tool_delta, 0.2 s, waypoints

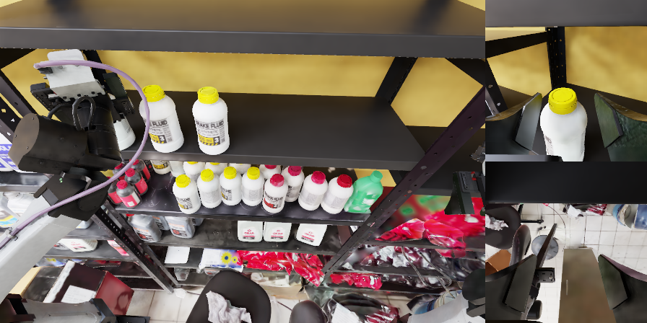R 587 508 295, 1 89 46, 100 1 -4, 87. L -309 231 418, -38 -35 86, 91 2 41, 75. Camera 703, 0 74 68, 100 0 0

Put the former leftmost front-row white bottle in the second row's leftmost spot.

R500500500 L519499468496500499501
